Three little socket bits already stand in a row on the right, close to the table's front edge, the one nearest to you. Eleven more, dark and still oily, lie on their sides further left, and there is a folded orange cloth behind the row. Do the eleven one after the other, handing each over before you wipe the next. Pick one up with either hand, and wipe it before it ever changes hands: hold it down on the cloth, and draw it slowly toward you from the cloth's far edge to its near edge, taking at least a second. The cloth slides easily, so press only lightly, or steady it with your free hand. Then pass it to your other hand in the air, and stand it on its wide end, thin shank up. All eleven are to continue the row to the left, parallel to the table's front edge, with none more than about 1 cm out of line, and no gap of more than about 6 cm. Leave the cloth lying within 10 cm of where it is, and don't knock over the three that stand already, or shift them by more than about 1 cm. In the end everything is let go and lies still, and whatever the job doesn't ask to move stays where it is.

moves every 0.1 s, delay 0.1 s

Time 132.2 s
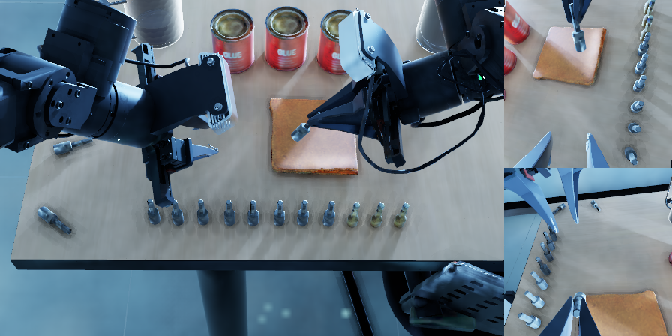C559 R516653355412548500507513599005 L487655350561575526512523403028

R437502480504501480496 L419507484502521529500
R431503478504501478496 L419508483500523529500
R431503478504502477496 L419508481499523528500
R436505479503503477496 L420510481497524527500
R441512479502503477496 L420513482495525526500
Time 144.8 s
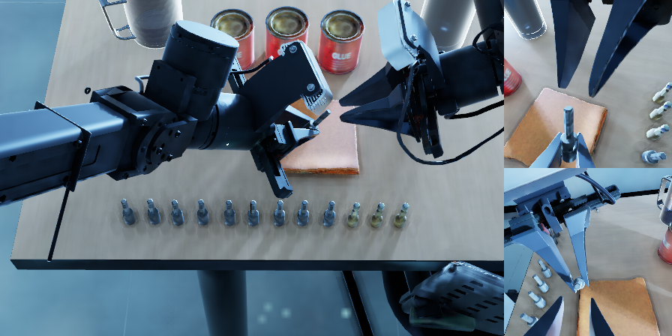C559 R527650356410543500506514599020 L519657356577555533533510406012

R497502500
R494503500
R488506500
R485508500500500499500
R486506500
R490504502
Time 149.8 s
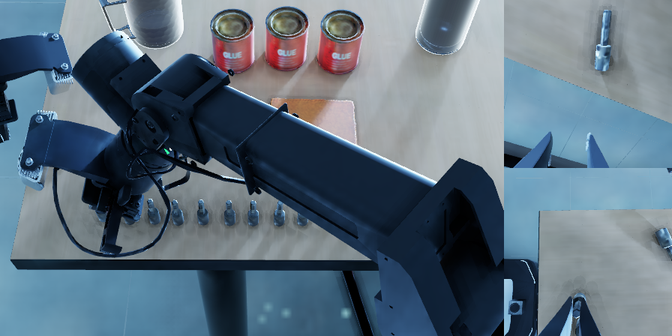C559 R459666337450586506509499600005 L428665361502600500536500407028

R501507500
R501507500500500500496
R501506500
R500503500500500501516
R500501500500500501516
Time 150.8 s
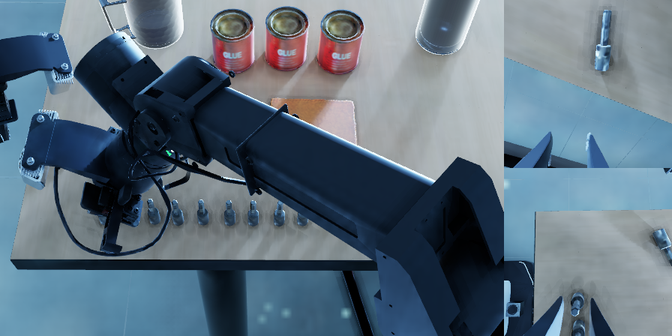C559 R458666337450586506509498600020 L428665361502600500536500407028

R511471501 L519500500
R528478507500498506500 L534503500
R543486513500497509500 L542504500
R557492522501496513500 L533511501
R564494525502495516500 L521517502
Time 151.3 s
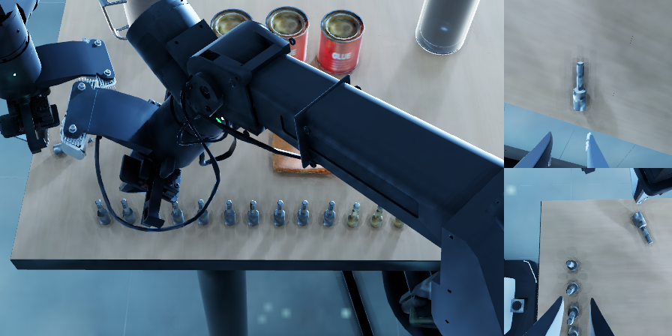C559 R471658341444583504509501600020 L441667361501600499534499406028

R566494524502494518500 L506522503
R566493523503494518500 L501524503
R566494522503493518500 L500518503
R567495520503493517500 L500513504
R564502517502493517500 L500505504502500499486
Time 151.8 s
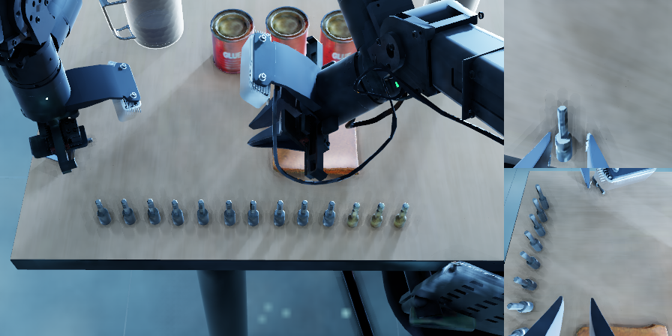C559 R502658354427568504506501600020 L445676360501600499535498406028

R560511514500494516500 L500504504502500499486
R546519510500494513500 L501504501500500499478
R533523505500495511500 L501504500500500499485
R514523499500496507500 L501494500500500499489
R503520496500497505500 L501484500500500499489
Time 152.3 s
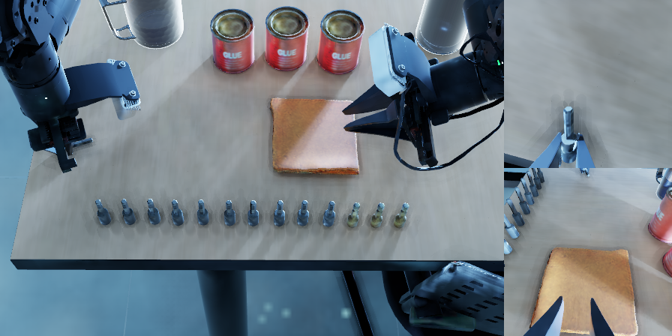C559 R531666364414552502502500600020 L445676361501600500535500406012

R497510496500498503500 L508470501501499497489
R496504496500499503500 L514460503503497496490
R497500497 L533465507508494490490
R497498497499499503500 L551476511512492486490
R497497496499499503500 L568487517515489481490
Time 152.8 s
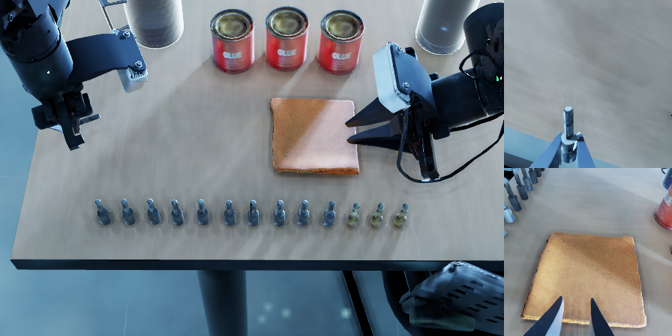C559 R531671364414550501500498600020 L449666362505600504538502407012

R497497496498499503500 L576491521517487478490
R497497496498499502500 L579490524518486475490
R498498496 L581488526518486473490
R498499498 L580490526517486472490
L580492526517487471490
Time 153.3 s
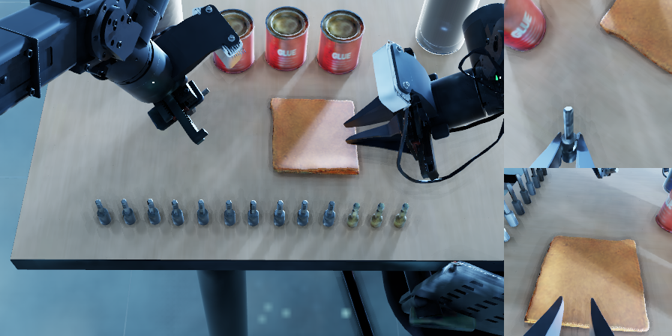C559 R531670363413549500500499600020 L486665370534588532557507418012

L572499524514489474490
L564502522512491476490
L544500517509493482490
L527499514507495487490
L512494511505496493490
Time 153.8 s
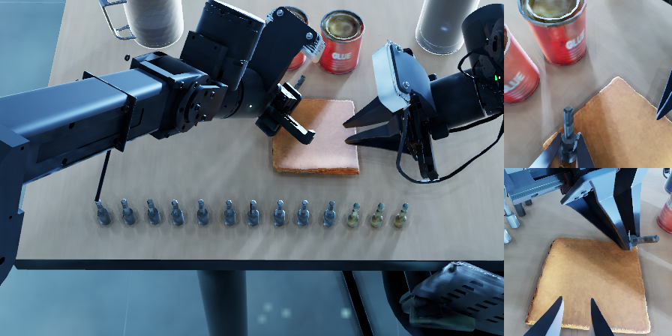C559 R531670363413549500500500600020 L515670377554568550568500427012

L505493508504498496490
L502491506503499498490
L502492505502499498490
L502492504502499498490
L502492504502499498490
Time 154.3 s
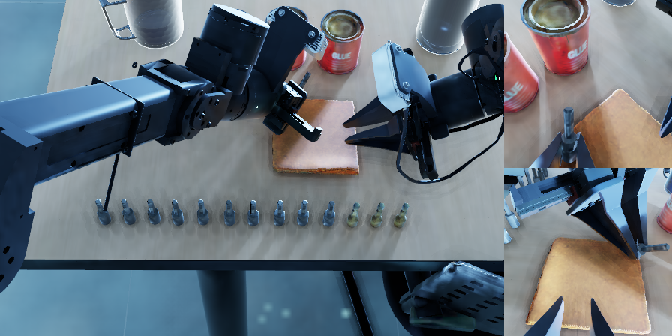C559 R531670363413549500500500600020 L516670378555565552570499428012

L501492504
L501494503
L501495502
L500496501
L500497501
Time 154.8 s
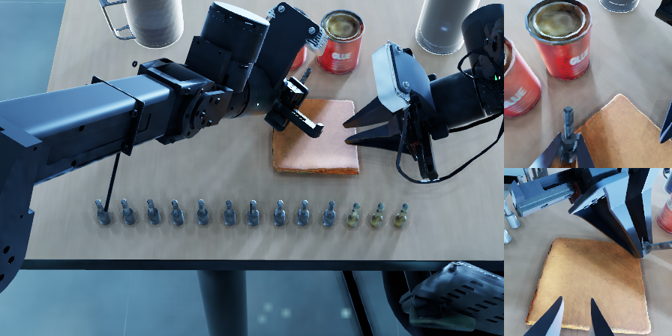C559 R531670363413549500499500600020 L517669379555564554570499429012

hold
hold
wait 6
R500504500 L500503500
R500507500 L501505500
R501513500 L501509500
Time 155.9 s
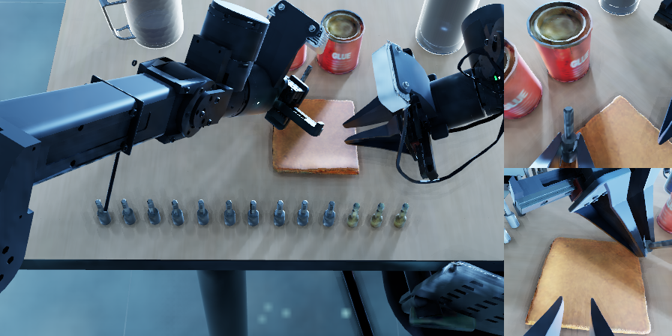C559 R531671363413549500499499600020 L517669379556563554570499429012

R501517500 L501515500
R501515500 L501518499
R501510500 L500519498
R502509500 L500513496498501501490
R502509499 L500510494
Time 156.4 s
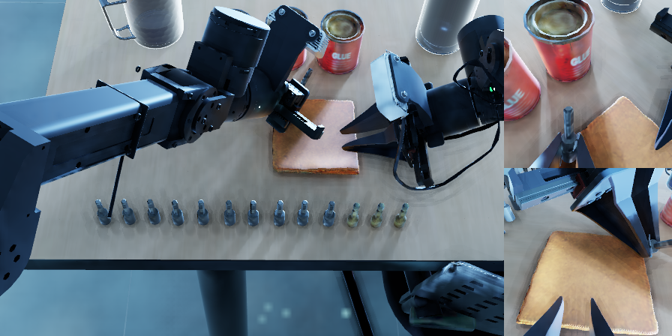C559 R530674363412547500499499600020 L517671380556562555570499429012

R503509499 L500509489496503501490
R503509499499500497500 L501507484495504501490
R503508499499500497500 L501507479493505501490
R503508499499501497500 L501507477492505501490
R503508499499501497500 L500507476492506501490
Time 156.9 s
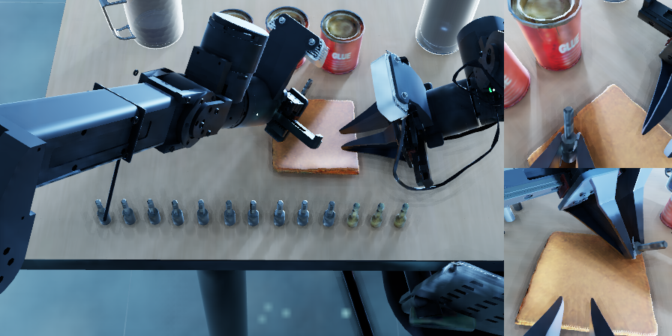C559 R530674363411546500499498600020 L517672376557565550568496427012

R503508499499501496500 L500507476492506501490
R503508499499500496500 L500506476492506501490
R503507499499500496500 L501506476492506501490
R503507499499500496500 L501506475492506501490
R503507499499501497500 L500506476492506500490
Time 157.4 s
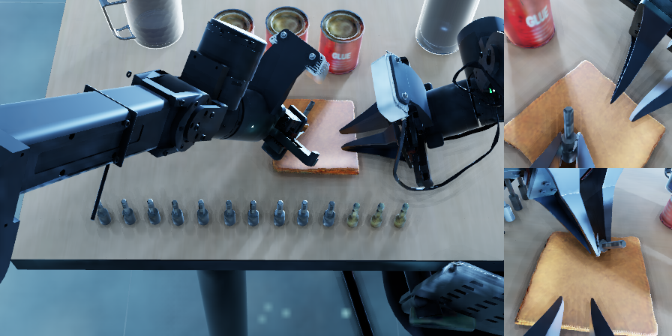C559 R530674363411546500499498600020 L517672367560569540564489424012

R503507499499501497500 L500506476492506500490
R502506499499500497500 L500506476492506500490
R502506499499500497500 L500506477492505501490
R502506500499500497500 L500505478493505500490
R502506499 L500505482494505500490
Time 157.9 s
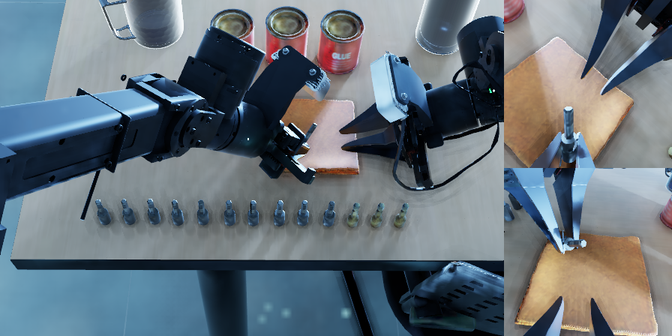C559 R530674363411546500499498600020 L517672359562572530559482421012

R502506499 L500504486495504500490
R502502499 L500495490498504500490
R502498499 L500486492500504500490
R501481498499501499500 L502475495508508498490
R500465496 L503470497515513496490
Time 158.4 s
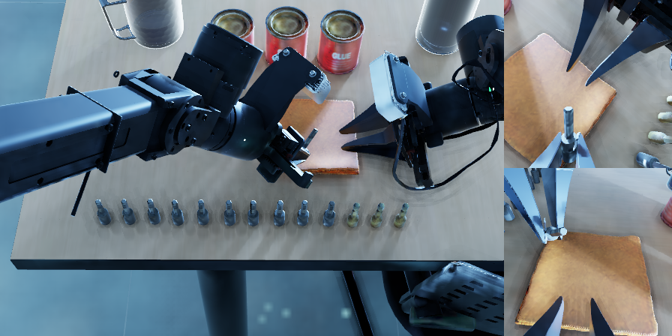C559 R530674363412548500499498600020 L517668356564572527555481419012

R495448493496502505500 L505474499522516495490
R488433491495503513500 L506481500525517495490
R485436490494504516500 L505489501521514496490
R483444488494504518500 L504492501517511497490
R484456490495503517500 L502496500510506498490
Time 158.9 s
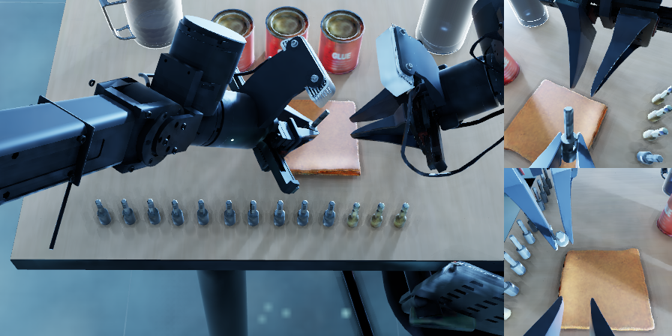C559 R531661359415552500505509599020 L519658356574558533537505407012

R486461494498501516500 L501500498504504499490
R489467498500500514500 L501502497
R490471499502499513500 L501503497
R491472500503498512500 L501503497
R491472500504498512500 L501503497
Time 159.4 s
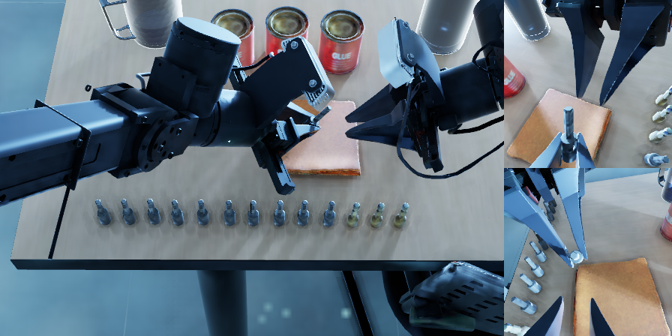C559 R529657356413549501510516598020 L519656357576555535534511407012

R491472500504497512500 L500503498
R491472501504497512500 L500503498
R493477500502498511500 L500502499
R495484498501499508500
R497489499501499506500
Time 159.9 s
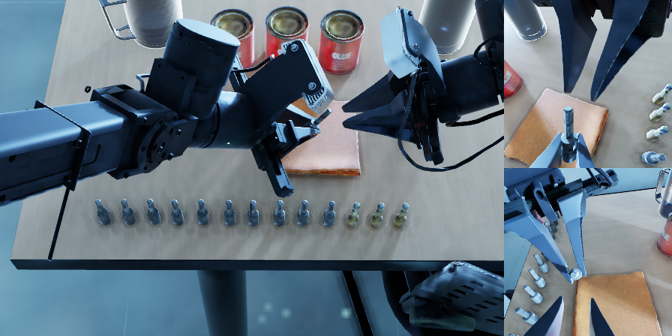C559 R528652357410543501508514599020 L520657356577555533533511406012

R498494500501499504500
R499497500
hold
hold
hold
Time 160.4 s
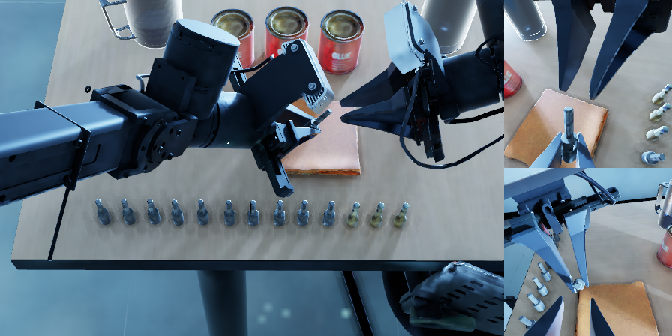C559 R527650356408539501506513599020 L520657356577555533533511406012

R497502500
R494503500
R488505500
R485506500
R486505500
R490503501
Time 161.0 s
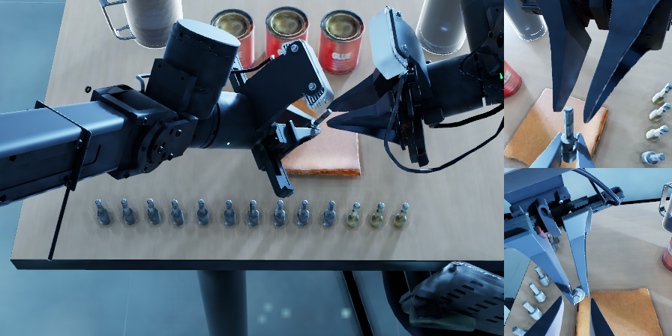C559 R523652356408538500505513599020 L520657356577555533533511406012

R496501502501501499480
R499499502501501498480
R501499501500501498493
hold
hold
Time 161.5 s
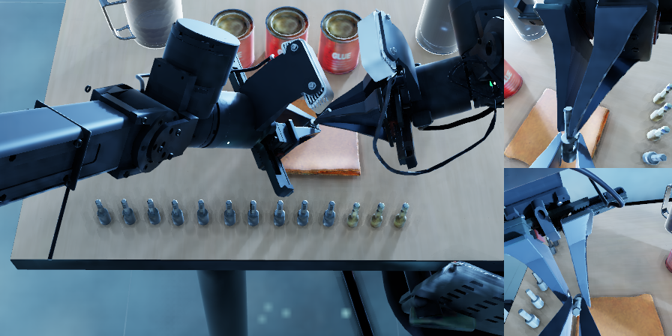C559 R520653356407538500505514599005 L519657356577555533533511406012

hold
L500501500500500500517
L499501500500499501517
L494498498500499501514
L488495497
L473489491498495502500
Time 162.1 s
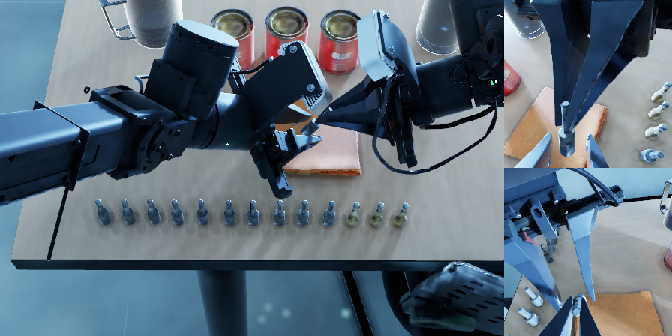C559 R521653356408540501507514599005 L519657356577555533533510406028

L459484489496492502500
R497500499 L444487487493485504500
R495500499501500500496 L435492485491481505500
R479500494502500495496 L428495483490477505500
R464501490502500491496 L425496483490474505500
